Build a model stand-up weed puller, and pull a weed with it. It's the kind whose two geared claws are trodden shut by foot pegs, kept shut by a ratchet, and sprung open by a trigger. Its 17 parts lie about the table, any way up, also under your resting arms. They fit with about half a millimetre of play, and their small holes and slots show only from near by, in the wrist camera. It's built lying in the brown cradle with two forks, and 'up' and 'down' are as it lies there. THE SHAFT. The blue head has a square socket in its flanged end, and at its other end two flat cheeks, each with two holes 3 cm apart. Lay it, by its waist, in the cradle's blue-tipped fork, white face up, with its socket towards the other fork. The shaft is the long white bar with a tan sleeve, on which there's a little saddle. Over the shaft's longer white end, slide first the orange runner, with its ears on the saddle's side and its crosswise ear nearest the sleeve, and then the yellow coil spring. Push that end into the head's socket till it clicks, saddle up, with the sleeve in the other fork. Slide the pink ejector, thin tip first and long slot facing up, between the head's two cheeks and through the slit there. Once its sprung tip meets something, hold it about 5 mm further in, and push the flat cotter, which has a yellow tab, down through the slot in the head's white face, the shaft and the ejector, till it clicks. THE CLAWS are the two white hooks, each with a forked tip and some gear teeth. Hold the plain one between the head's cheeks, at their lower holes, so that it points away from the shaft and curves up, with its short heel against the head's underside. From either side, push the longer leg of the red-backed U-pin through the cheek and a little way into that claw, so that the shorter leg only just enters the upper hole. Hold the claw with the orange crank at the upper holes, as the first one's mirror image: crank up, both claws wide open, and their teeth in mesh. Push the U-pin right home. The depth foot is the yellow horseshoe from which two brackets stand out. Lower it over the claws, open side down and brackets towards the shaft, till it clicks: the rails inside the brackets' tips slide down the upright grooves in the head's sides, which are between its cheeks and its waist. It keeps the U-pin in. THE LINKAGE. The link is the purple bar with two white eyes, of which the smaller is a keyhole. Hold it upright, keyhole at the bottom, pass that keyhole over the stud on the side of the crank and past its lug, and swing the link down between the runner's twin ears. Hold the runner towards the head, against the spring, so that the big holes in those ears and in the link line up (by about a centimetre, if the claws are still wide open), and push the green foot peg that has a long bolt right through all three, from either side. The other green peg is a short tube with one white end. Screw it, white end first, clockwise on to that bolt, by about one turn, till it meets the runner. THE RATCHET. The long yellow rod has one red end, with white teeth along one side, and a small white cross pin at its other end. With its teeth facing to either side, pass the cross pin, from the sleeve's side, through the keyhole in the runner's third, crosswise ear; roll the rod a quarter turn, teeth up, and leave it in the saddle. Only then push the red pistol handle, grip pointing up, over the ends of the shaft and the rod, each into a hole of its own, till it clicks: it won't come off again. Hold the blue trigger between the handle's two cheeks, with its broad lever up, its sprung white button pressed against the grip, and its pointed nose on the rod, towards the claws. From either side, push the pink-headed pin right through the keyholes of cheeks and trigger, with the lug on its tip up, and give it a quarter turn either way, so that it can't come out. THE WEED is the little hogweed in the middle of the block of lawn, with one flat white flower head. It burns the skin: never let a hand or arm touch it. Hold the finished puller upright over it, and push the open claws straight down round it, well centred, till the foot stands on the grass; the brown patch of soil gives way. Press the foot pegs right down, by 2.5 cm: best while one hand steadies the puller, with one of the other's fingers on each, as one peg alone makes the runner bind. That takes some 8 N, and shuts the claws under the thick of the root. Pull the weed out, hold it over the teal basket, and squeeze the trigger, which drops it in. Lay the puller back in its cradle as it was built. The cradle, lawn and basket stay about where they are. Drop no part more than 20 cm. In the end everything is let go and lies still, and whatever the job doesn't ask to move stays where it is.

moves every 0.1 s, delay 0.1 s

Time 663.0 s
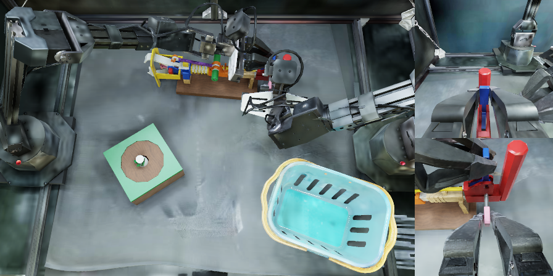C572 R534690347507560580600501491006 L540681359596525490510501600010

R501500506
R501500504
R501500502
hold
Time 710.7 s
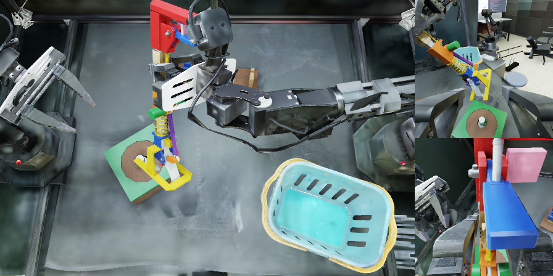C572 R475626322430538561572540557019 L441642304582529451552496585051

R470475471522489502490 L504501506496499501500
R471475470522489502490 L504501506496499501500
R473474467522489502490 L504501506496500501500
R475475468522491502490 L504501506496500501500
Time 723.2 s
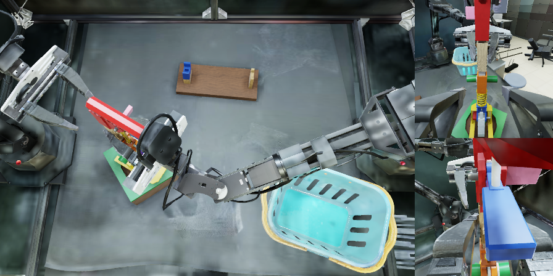C572 R455638298416501554554498584019 L442643306582529451551499586051

R499508502
R500509502499501499490
R500511502
R500510502
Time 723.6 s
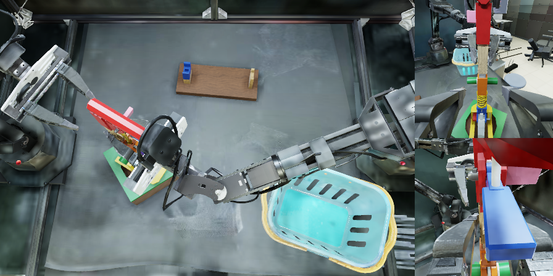C572 R455639298416502554554498584019 L442643306582528451551500586051

R500511501
R499511501
R499510501
R500508501
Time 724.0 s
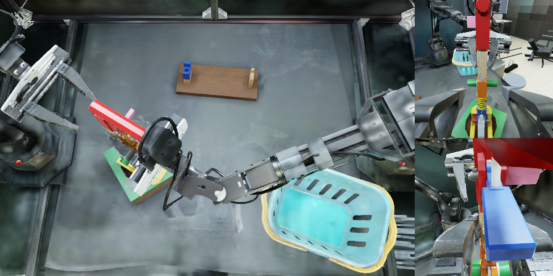C572 R455641298416502554554498584019 L442643306582528451551500586051

R500506501
R500506501
R500506501
R500506501
R500505501
R499506501
R500505501
R500505501
R500505501
R499506501
R500505501
R500505501
R500505501
R500505501
R500505501
R500506501
R500505501
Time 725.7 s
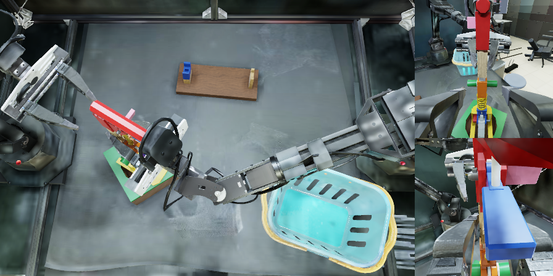C572 R455641298416502554554498584019 L442643306582528451551500586051

R499505501
R499504501
R499505501
R500505501
R500505501
R499505501
R499505501
R500503500 L509507496
R500501500500500500490 L517513490
L520517485498502500500
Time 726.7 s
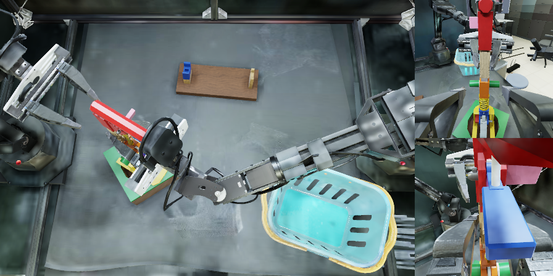C572 R455641298416501555554498584019 L444643306583528453550499587051

L518518486
L515517490
L509512494
L506510494
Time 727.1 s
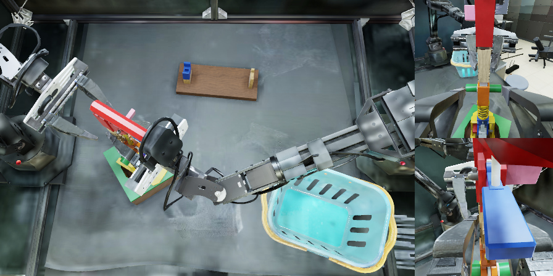C572 R455641298416501555554498584019 L451648302583528451551500586051

L506510495
L506511494
L505510493
L505510493
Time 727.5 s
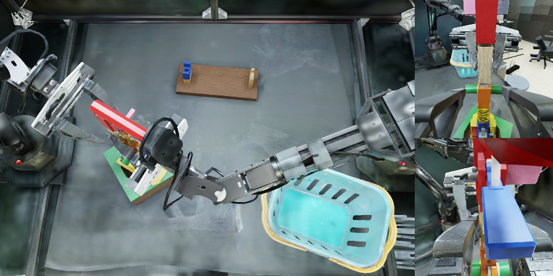C572 R455641298416501555555499584019 L453650301583527451551500586051

L505509494
L505509494
L503508495
L500506496
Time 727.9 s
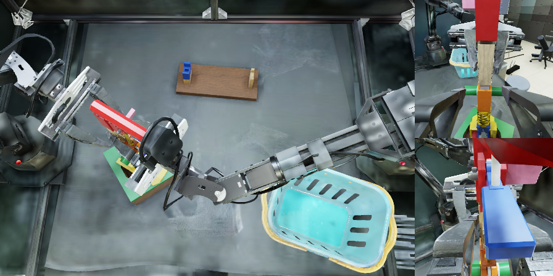C572 R455641298416501555555499584019 L455651300583527451551500586051

L498505497
L498505497
L498505497
L498505497
L498504497
L498504497
L499503498
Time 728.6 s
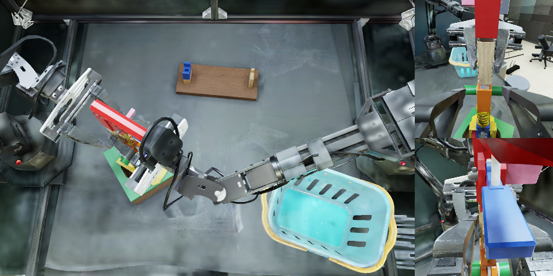C572 R455641298416501555555499584019 L455652300583527451551501586051

L499503498
L499503497
L499503497
L499503498
L499502498
L499503498
L499503498
L499502498
L499503498
L499503498
L498503498
L499502498
L499503498
L499502498
L499502498
L499503498
L501503497
L504503496
L506504494
L505503495
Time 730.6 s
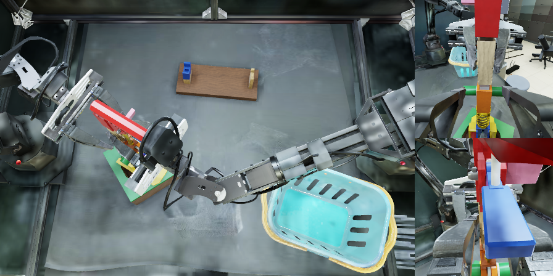C572 R455641298416501555554499584019 L456653299583528451551501586051

L505503495
L506502495
L507502495
L505501495
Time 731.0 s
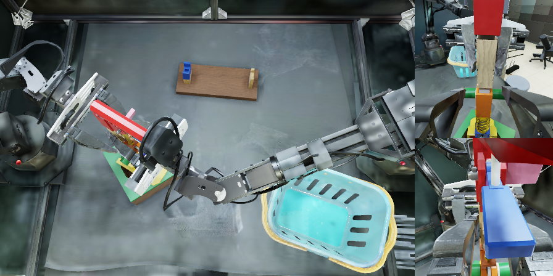C572 R455641298416501555554499584019 L459654298583528451551501586052

L505500496
L507500496
L508500495
L506498495
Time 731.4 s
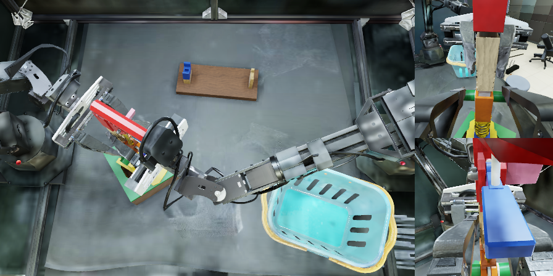C572 R455641298416501555554499584019 L461655296582528451551502586052

L506497496
L507497496
L508498495
L506497495
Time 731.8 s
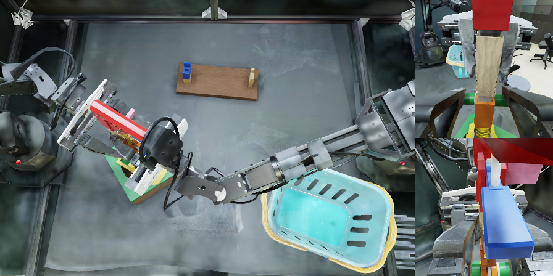C572 R455641298416501555554499584019 L463656295582528451550502586052

L504497496
L502496498
L501497498
L501496498
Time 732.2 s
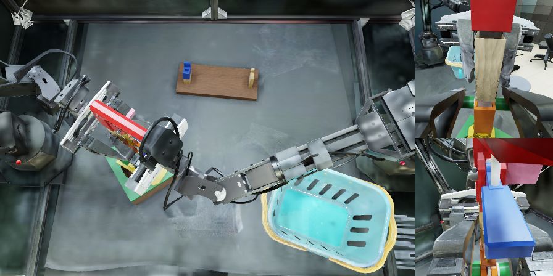C572 R455641298416501555554499584019 L464656295583528451550502586052

L501496499
L501496499
L500497498
L500497498
L500497498
L500497498
L500497498
L500497499
L500498499
L500498500
L500498500
L500498500
L500498500
L500498500
L500498500
hold
hold
L500498500
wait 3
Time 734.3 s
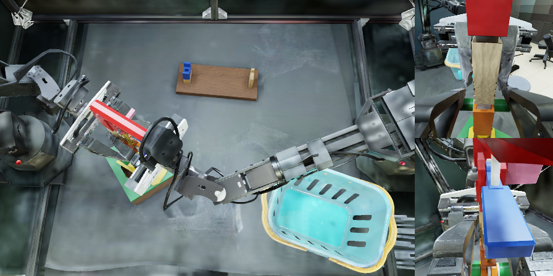C572 R455641298416501555554499584019 L464655294582528451551501586052

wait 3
L500503501
L500506501
L500508501501501501500
L499512501
L498513501501500502500
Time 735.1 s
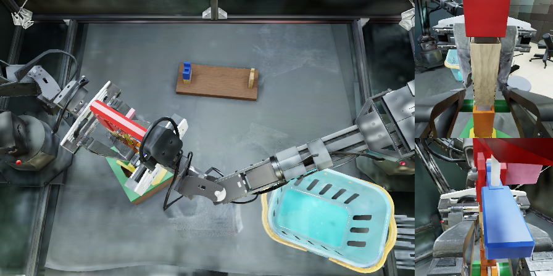C572 R455641298416501555554499584019 L464655294582528450552499585052

L497515501501500503500
L497515501501500503500
L496517501501500503500
L496518501501500504500
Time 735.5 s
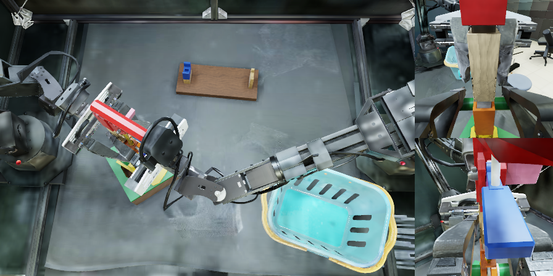C572 R455641298416501555554499584019 L464657294582529450553497585052

L496519501501500504500
L495520501501500504500
L495519501501500504500
L495519501501500504500
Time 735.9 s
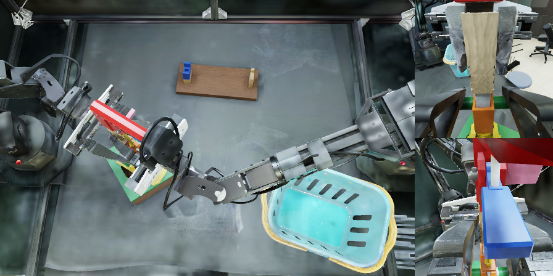C572 R455641298416501555554499584019 L464660294581530450554496584052

L495519500501500504500
L495521500501500505500
L495522500501501505500
L494523500502501505500
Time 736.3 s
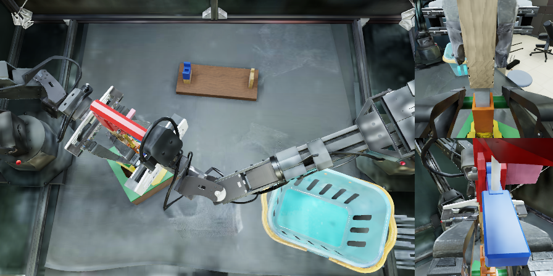C572 R455641298416501555554499584019 L464661294581531450554496584052

L494523500502501505500
L494523501502500505500
L493525500502501506500
L492528500503501507500
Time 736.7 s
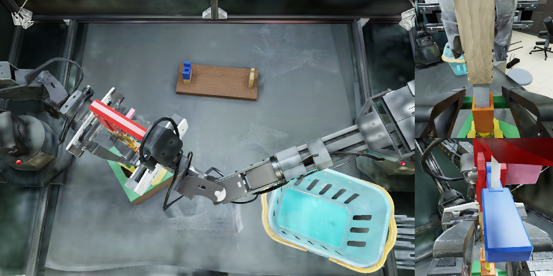C572 R455641298416501555554499584019 L464662294581531450555494584052

L491530500503501507500
L490532501505501508500
L488535501505502509500
L500500500500500500500
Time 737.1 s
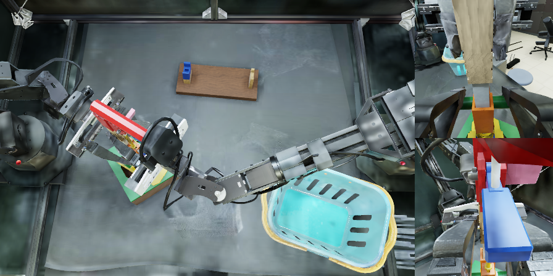C572 R455641298416501554554499584019 L464662294581531450555494584052

L500500500
L499504500
L499505500
L498505500
L498505501
L498505500
L498499500
L497493501
L488490507
L480490513
L475490519
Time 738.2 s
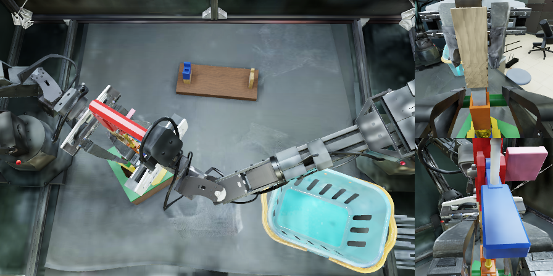C572 R455641298416501554554499584019 L461659294580532449555494583052

L475492518
L478494514
L484497509
L487498508
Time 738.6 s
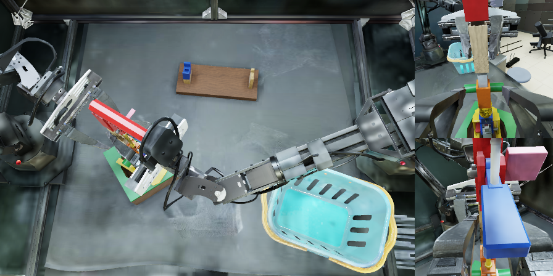C572 R455641298416501554554499584019 L453656300581532450555492583052

L489497507
L490498507
L492498506
L493498506
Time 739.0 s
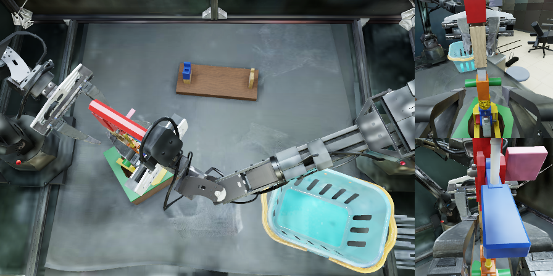C572 R455641298416501554554499584019 L449655302580532450555492583052

L493498506
L493498506
L495499505
L497499503
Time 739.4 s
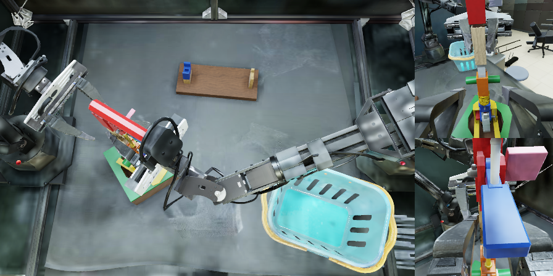C572 R455641298416501554554499584019 L446654304580532449555492583052

hold
hold
hold
L501501502
